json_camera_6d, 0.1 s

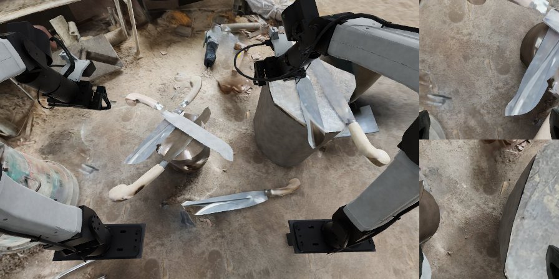R 189 -191 608, -17 5 98, 96 -21 17, 96. L -348 -105 574, 7 17 98, 99 10 -8, 97. Camera 820, 3 -49 -87
{"right": {"position": [0.189, -0.191, 0.608], "rotation": [-0.219, -0.976, 0.016, 0.962, -0.213, 0.173], "gripper": 0.096}, "left": {"position": [-0.348, -0.105, 0.574], "rotation": [0.112, -0.981, 0.160, 0.991, 0.099, -0.084], "gripper": 0.097}}

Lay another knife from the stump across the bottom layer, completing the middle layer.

{"right": {"position": [0.236, -0.196, 0.613], "rotation": [-0.117, -0.993, 0.022, 0.986, -0.114, 0.121], "gripper": 0.097}, "left": {"position": [-0.348, -0.105, 0.573], "rotation": [0.112, -0.981, 0.159, 0.991, 0.100, -0.084], "gripper": 0.098}}
